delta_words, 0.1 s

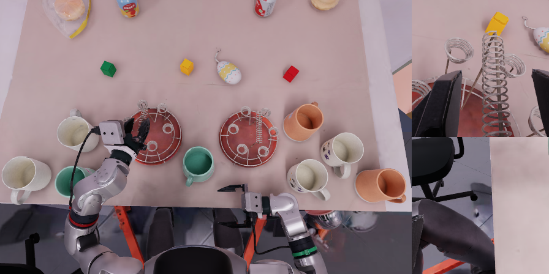R 64 797 9, -97 25 -3, 0 11 99, 84. L -155 685 222, 24 36 90, 93 -36 -11, 42. Camera 853, 2 97 26, 100 -2 0

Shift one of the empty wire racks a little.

L right 4 down 8 away 11 tipleft 1 open 1
